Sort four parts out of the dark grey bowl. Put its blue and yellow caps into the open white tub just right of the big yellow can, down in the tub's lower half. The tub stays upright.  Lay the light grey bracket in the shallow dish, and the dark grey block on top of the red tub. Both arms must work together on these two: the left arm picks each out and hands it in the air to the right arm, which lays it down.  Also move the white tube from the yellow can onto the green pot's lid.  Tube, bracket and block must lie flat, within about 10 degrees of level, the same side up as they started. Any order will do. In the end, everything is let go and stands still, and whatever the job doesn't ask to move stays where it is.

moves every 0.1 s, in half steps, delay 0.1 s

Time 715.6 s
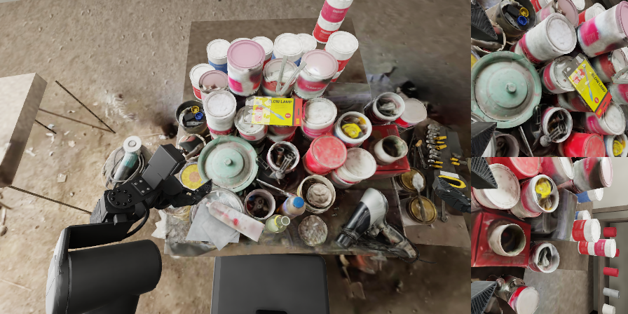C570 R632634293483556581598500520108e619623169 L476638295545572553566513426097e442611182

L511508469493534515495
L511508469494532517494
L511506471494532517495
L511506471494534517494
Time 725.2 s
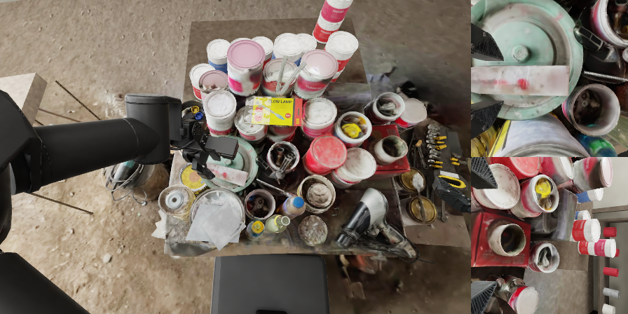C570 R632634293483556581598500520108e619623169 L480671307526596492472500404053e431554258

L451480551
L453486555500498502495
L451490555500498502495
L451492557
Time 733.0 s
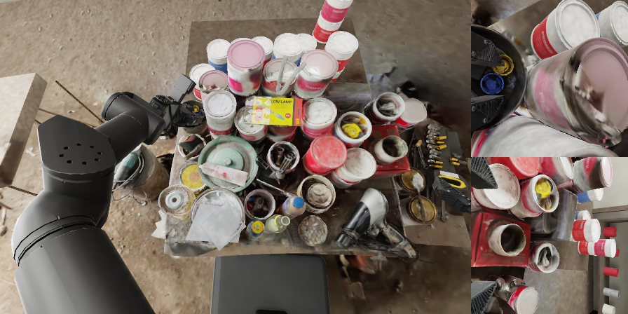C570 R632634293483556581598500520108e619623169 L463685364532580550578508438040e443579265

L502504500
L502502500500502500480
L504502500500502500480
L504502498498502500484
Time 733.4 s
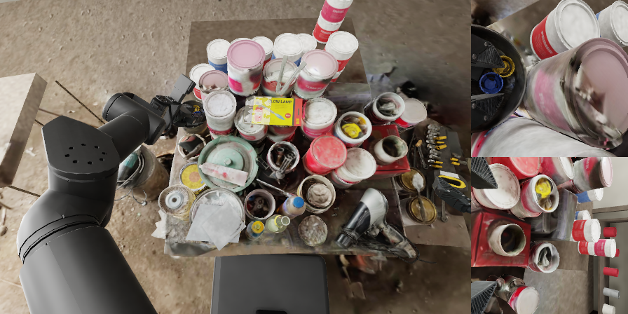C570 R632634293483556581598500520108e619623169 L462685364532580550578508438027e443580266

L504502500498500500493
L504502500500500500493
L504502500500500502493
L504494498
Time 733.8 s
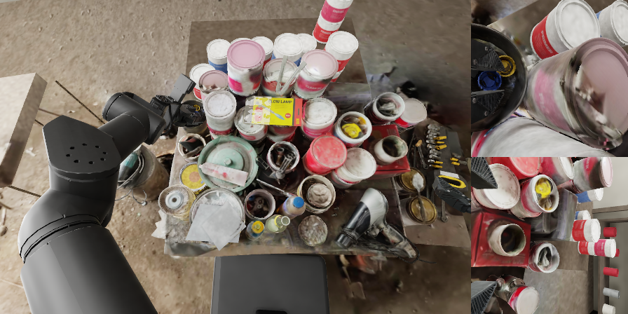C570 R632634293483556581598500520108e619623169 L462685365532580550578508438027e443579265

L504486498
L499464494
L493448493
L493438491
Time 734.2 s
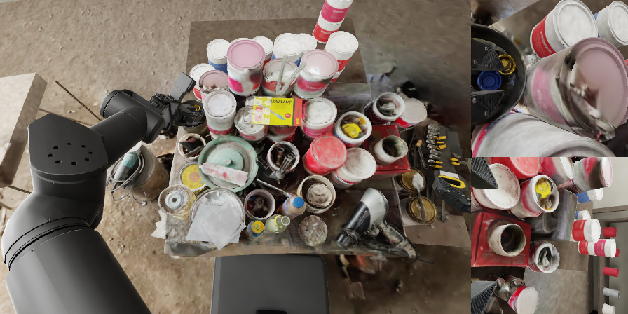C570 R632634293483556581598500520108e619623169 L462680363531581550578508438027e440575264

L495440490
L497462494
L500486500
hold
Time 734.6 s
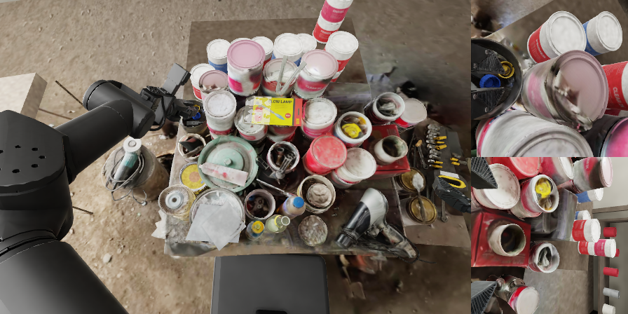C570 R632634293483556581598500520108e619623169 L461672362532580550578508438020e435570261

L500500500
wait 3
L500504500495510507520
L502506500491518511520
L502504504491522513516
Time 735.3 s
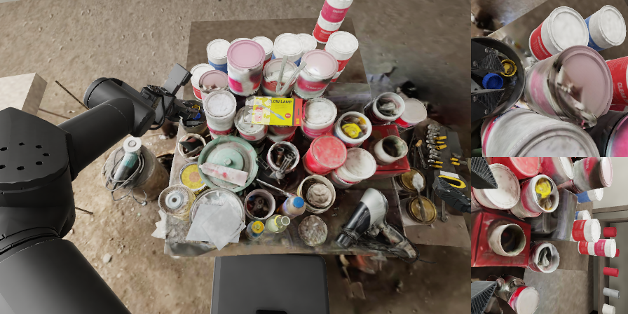C570 R632634293483556581598500520108e619623169 L462673361532583545573509432034e437570263

L500506502489522515506
L500506502489522515500
L502504504489522515500
L498506504489522515500
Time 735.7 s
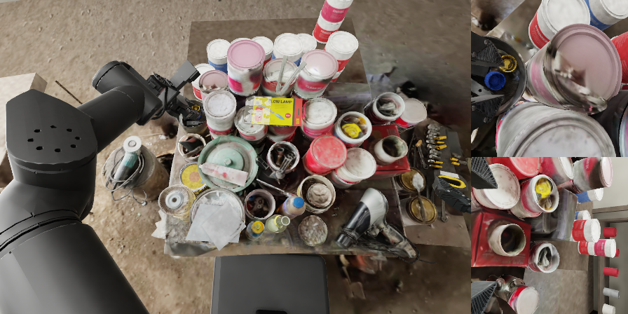C570 R632634293483556581598500520108e619623169 L462675361530590533560509421039e444570269

L500508504489522515500
L501516506493516511500
L502526502495512509500
L500534498497506506500
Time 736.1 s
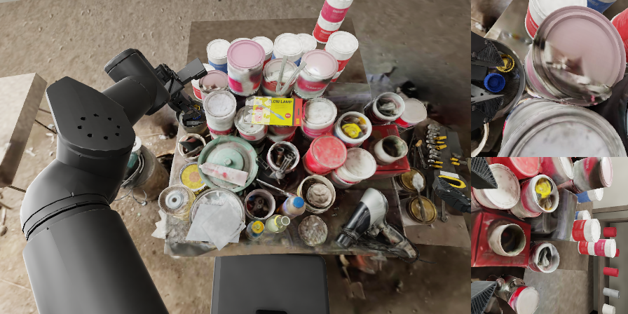C570 R632634293483556581598500520108e619623169 L462677362526593524549509413039e451572273

L502530500
L502526500
L504520500
L504514500
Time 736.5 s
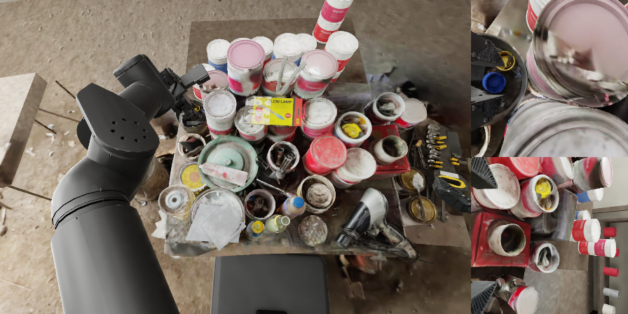C570 R632634293483556581598500520108e619623169 L462682362524594524548509413039e456577274

L504512500
L504512502
L506512499
L506512499
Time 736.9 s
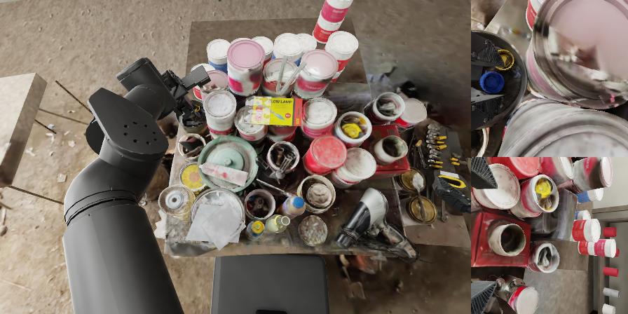C570 R632634293483556581598500520108e619623169 L462684362524594524548509413039e458579274

L504512500
L504510500
L504506500
L504504498500500498480
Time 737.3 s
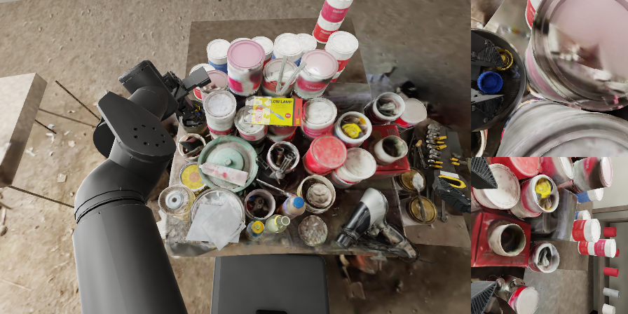C570 R632634293483556581598500520108e619623169 L462685363524594524548510413039e459581274

L504504496500500498480
L502504496498500500485
L502506496498500500492
L502506496500500500492
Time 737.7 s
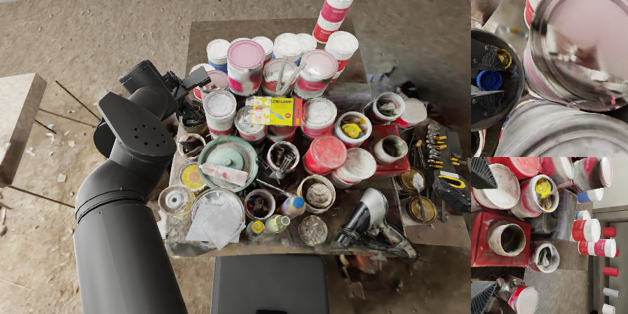C570 R632634293483556581598500520108e619623169 L463685363525594524548509413028e459581274

L500506496500500500492
L501506494
L501506494
L502506496
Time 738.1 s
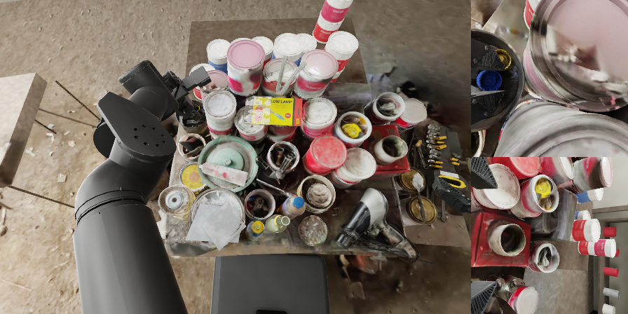C570 R632634293483556581598500520108e619623169 L463685363525594524548510413028e459581274

L502506496
L501506494
L501506494
L501506494
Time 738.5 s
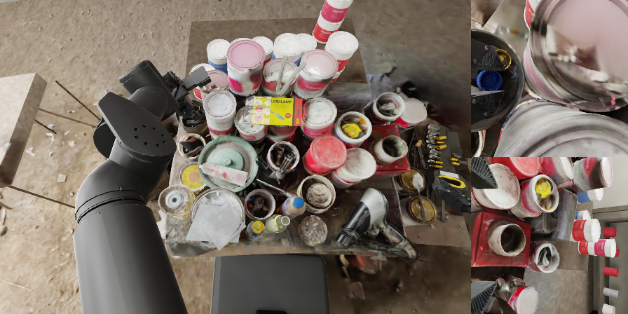C570 R632634293483556581598500520108e619623169 L463685363525594524548510413028e459581274

L501506494
L502506496
L501506494
L502504496
L502504496
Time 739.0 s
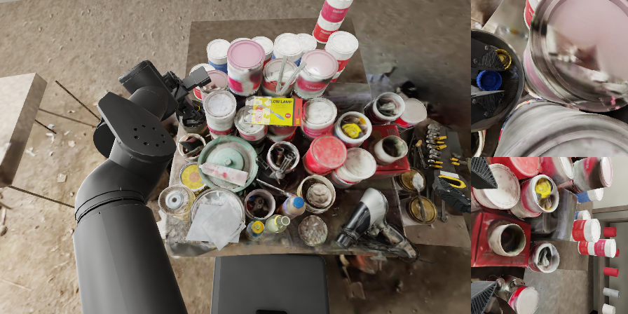C570 R632634293483556581598500520108e619623169 L463685363525594524548510413028e459581274

L502506496
L502506496
L502504496
L501504494
L502506496
L502506496
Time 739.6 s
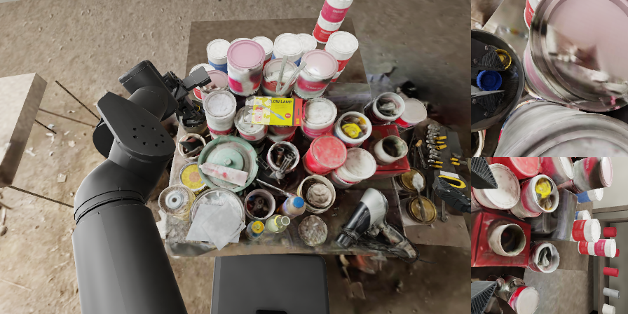C570 R632634293483556581598500520108e619623169 L463685363525594524548510413028e459581274

L502506496
L502504496
L502504496
L502498496
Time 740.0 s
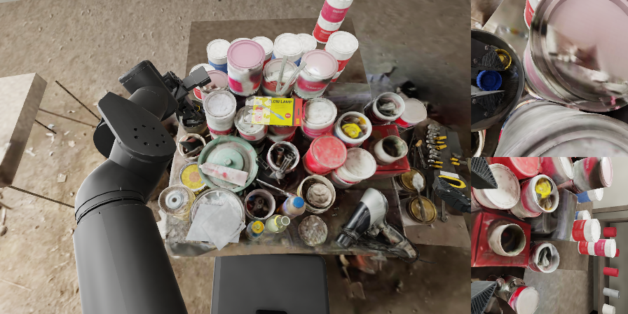C570 R632634293483556581598500520108e619623169 L463685363525594524548510413028e459580274

L502490496
L497470494
L494452499
L494440501
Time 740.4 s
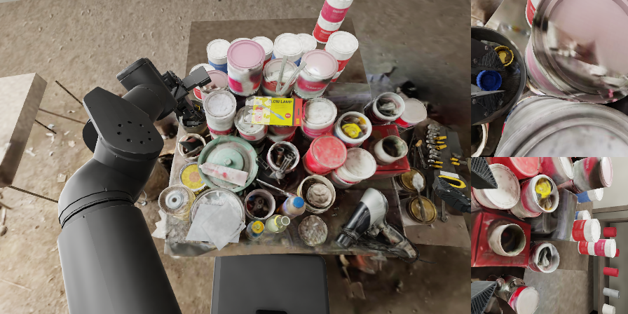C570 R632634293483556581598500520108e619623169 L462681361525594523548509413028e454576274

L496440500
L496462502
L498484504
hold
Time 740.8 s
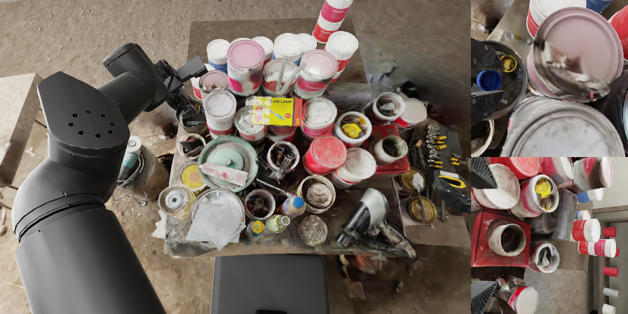C570 R632634293483556581598500520108e619623169 L462673361525594523548509413028e449569272

hold
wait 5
L481476468498506498490
L462454435496514496490
L471450426495512494490
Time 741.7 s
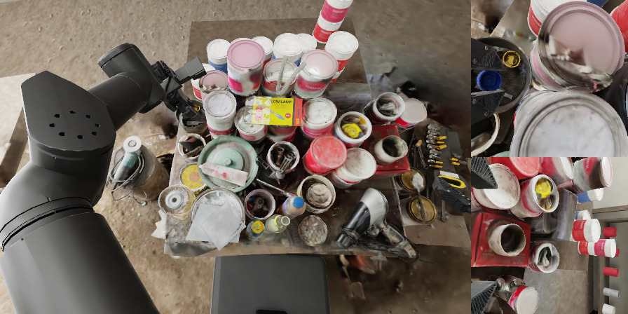C570 R632634293483556581598500520108e619623169 L457669354527594521544507411028e443565269

L504462431497512494490
L517474444497512494490
L523480448498510496490
L533484443498510496490
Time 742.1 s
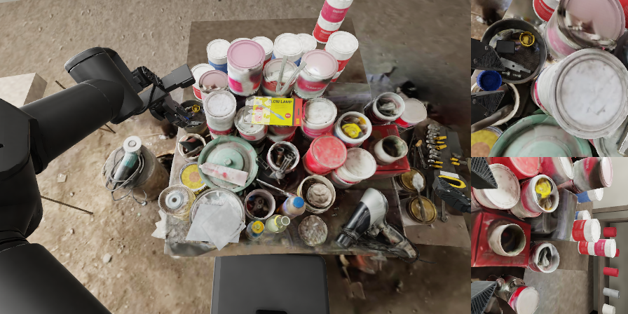C570 R632634293483556581598500520108e619623169 L458664342531594517538504407028e432558259

L542486438497510494490
L541488440498510496490
L545490442498510498490
L547490443498510498490
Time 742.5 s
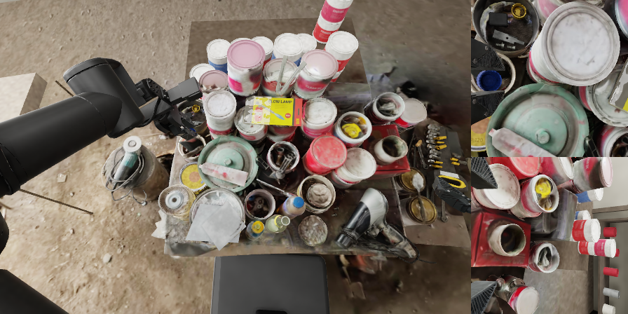C570 R632634293483556581598500520108e619623169 L467662330534593513531502405028e427555253

L549492443498510500490
L551494445498510502490
L553494447498512500490
L553498449498512502490
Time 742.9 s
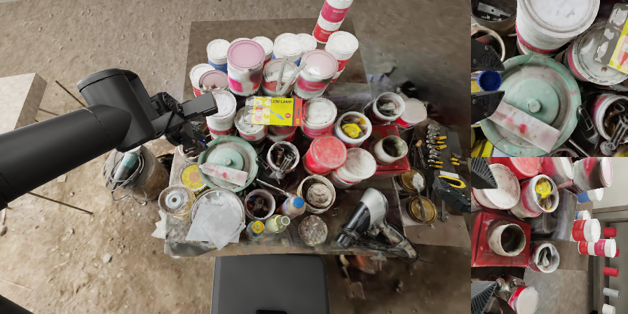C570 R632634293483556581598500520108e619623169 L476661319534594509524500403028e424554250

L553500449496510504490
L559500448496510504490
L562500452498510504490
L562500452498512504490
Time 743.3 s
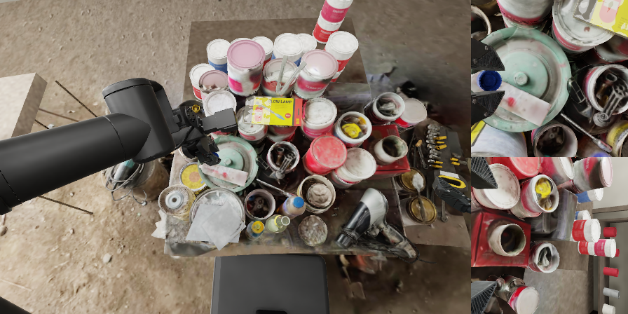C570 R632634293483556581598500520108e619623169 L487661308531595505519500402028e425553251

L562502452498512504490
L539502470498508502490
L539502468498508502490
L548504459499508506490
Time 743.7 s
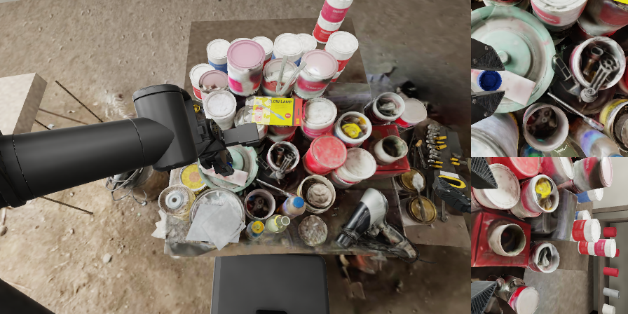C570 R632634293483556581598500520108e619623169 L495662302528596504513500401028e428552255

L563504446497512506490
L539502466498508502490
L537506468498508502490
L546512459497508506490
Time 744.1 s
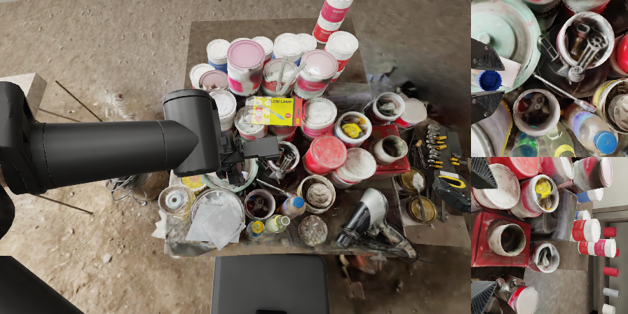C570 R632634293483556581598500520108e619623169 L503662295525597502508500400028e433551260

L556512451497512506490
L552524455497512510490
L548536455495510514490
L541532464495510511490
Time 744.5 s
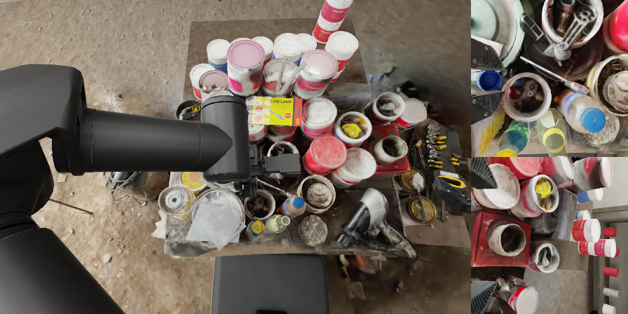C570 R632634293483556581598500520108e619623169 L514667285517599498501498400028e443553269

L528544473495508513490
L518562478496506518490
L518568474494506521490
L514570479493504515490
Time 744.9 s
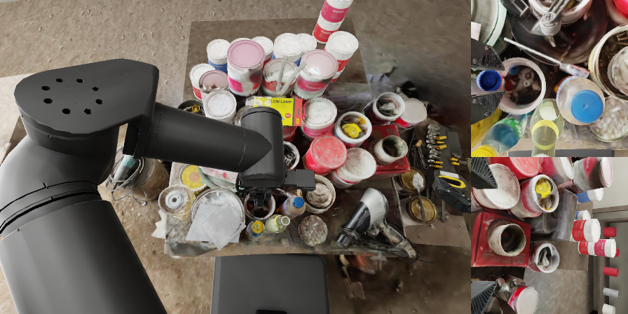C570 R632634293483556581598500520108e619623169 L517677281505600495496495400028e456559277

L511572485495504511490
L503554490497502506490
L501548488
L501546494
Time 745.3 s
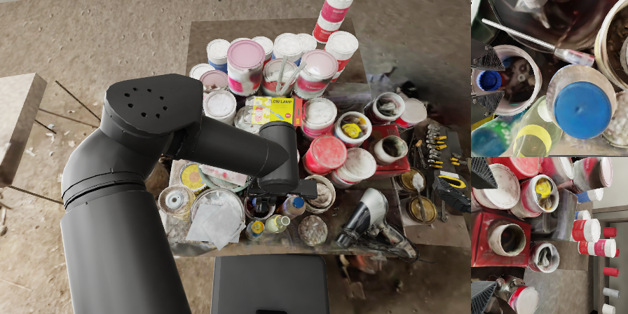C570 R632634293483556581598500520108e619623169 L519688280500600493495493400028e465567280

L501546490
L501528494
L501524494
L502524496
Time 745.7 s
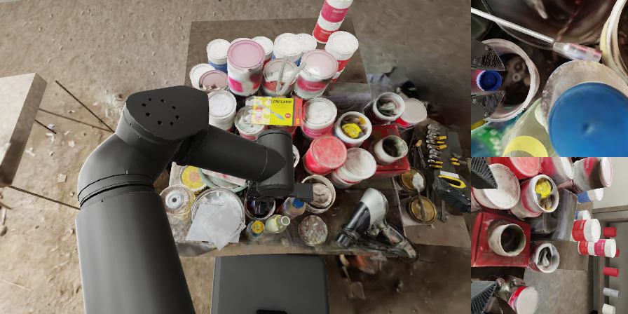C570 R632634293483556581598500520108e619623169 L518695279500600493495493400028e466571280

L501524494
L502520496
L502518496
L501516494
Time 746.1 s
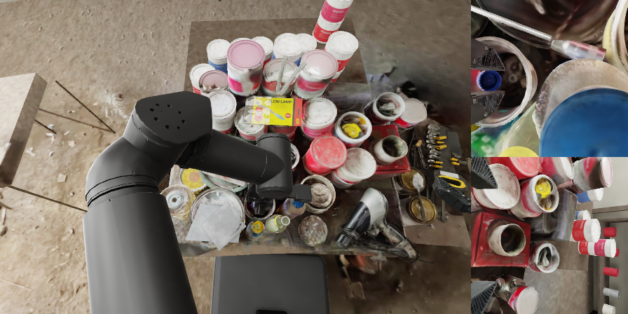C570 R632634293483556581598500520108e619623169 L518698279500600493495493400028e467574279

L501516494
L501516494
L501514494
L504508496500500500514
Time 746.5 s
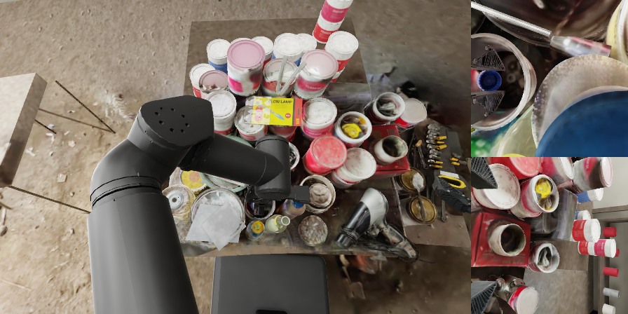C570 R632634293483556581598500520108e619623169 L518701278500600493495493400028e467575279

L504504496500500500506
L502502496
L502502496
L502502498
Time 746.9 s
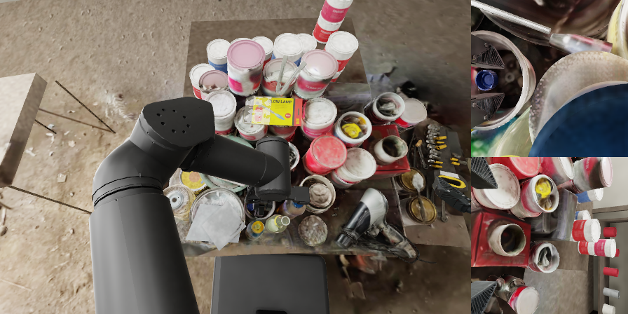C570 R632634293483556581598500520108e619623169 L518701278500600493495493400034e468576279

L504500498
L504500498
L502502498
L504502498
L504500498
L504500498
L504502496
L504502496
L504500498
L504500498
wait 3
L504500498
hold
hold
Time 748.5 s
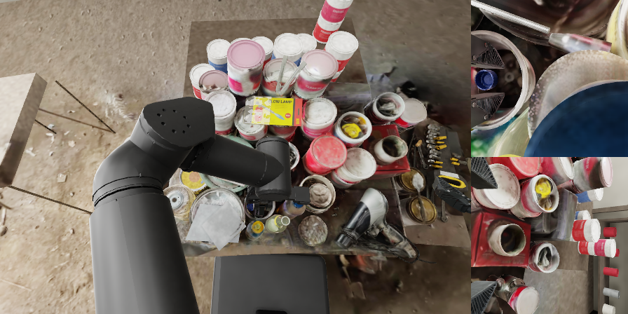C570 R632634293483556581598500520108e619623169 L519701278500600493495493400034e467574279

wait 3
L500454504
L501408510
L504382524503498494500
L500382526505498487500
L489390529506494479500
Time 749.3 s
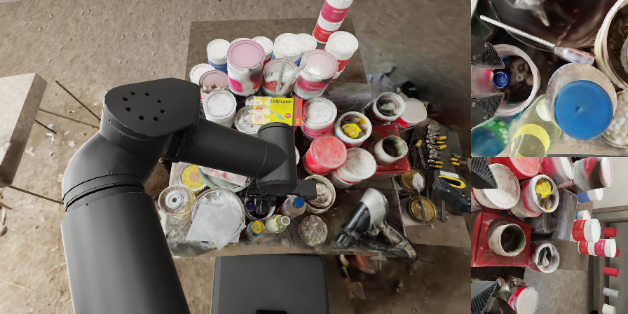C570 R632634293483556581598500520108e619623169 L518682279503600493496493400034e458564277

L479392536509490471500
L466420543508490475500
L456448544506490483500
L459468536505490489500
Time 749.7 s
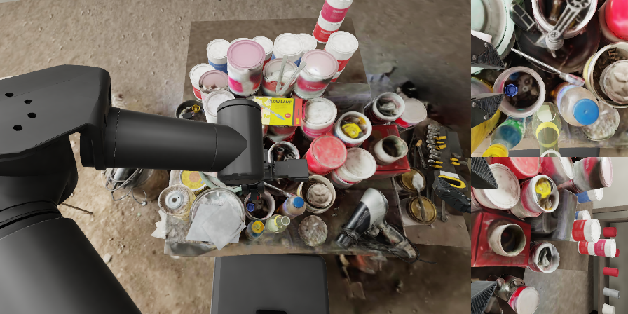C570 R632634293483556581598500520108e619623169 L512666287520598498502497400034e441555267

L455480536503490490500
L450486543503492492500
L440490548503490494500
L442490550503488494500
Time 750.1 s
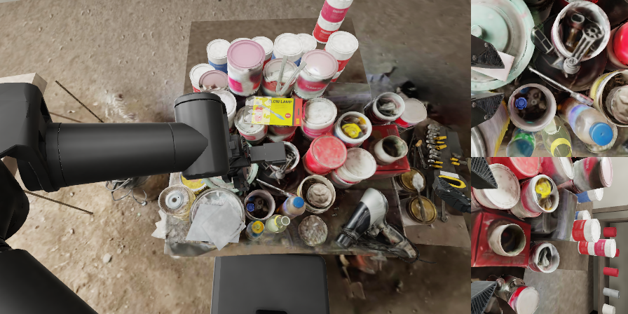C570 R632634293483556581598500520108e619623169 L503662295526597501507499400034e431553258

L440494550501488494500
L441496552501488494500
L461498534502492496500
L459496534502492498500
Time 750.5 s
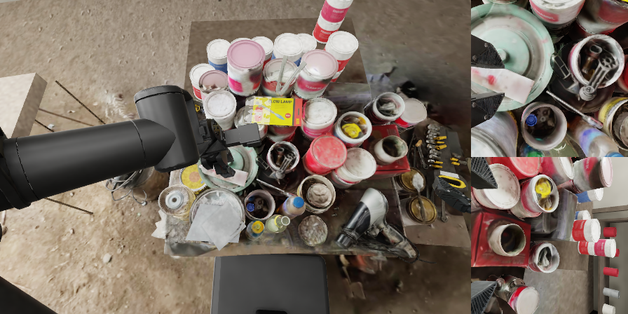C570 R632634293483556581598500520108e619623169 L493662304529595503515499401034e426554252

L452494541502492496500
L437496552504488496500
L461498532502492496500
L461498532502488498500
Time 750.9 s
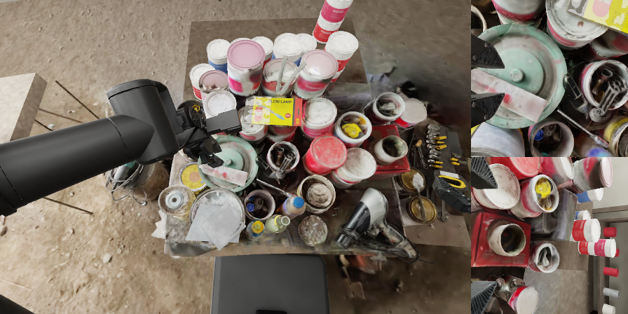C570 R632634293483556581598500520108e619623169 L484661311532595506520499402034e424555249

L454498543502484496500
L455500538502484496500
L457502538502480498500
L454504543502474496500
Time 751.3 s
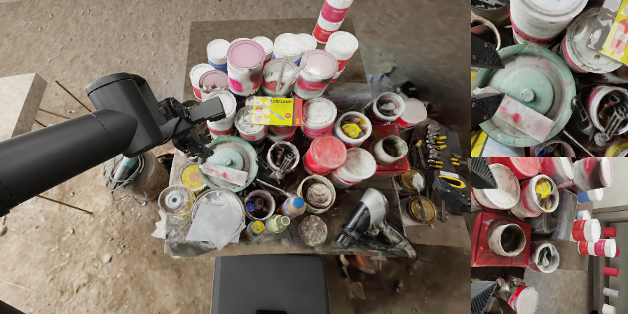C570 R632634293483556581598500520108e619623169 L477661318534594510531499405034e423555248

L449504551502470498500
L452506547500468498500
L460506544500466500500
L460506542502466500500
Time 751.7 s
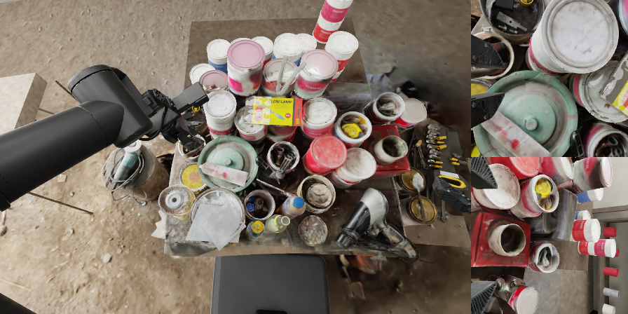C570 R632634293483556581598500520108e619623169 L467662328532593518552499415034e424556250

L466506539500466500504
L465508537500464500500
L469508537500464502505
L469510533500462502500
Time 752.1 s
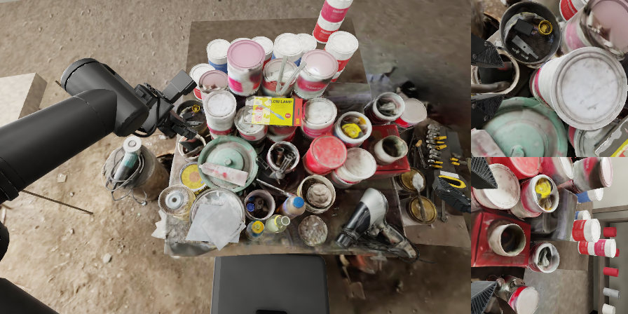C570 R632634293483556581598500520108e619623169 L460663336526593526572499431037e426558252

L471510535500464500500
L471510533500464500500
L469510533498462502500
L471510533498462502500
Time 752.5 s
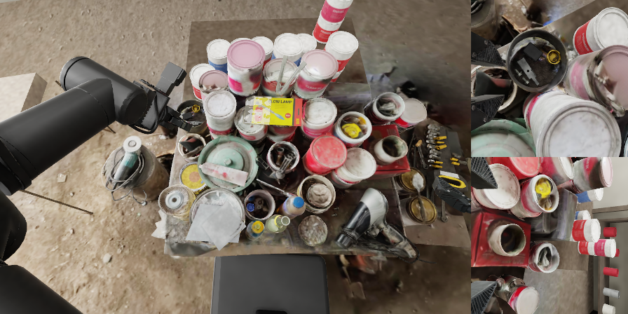C570 R632634293483556581598500520108e619623169 L455665342518593531588499453038e429560256

L471508535500462502505
L473510533500462500505
L477514532500462500505
L479516534500464502500
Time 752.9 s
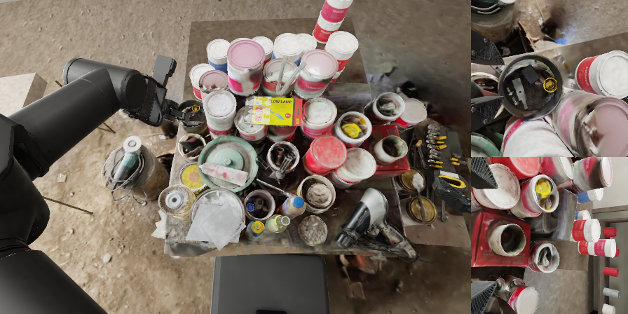C570 R632634293483556581598500520108e619623169 L450667349509593535598499479043e433562261

L489518533498464502500
L495520533498462500500
L501522530500466500500
L502524524500470502500
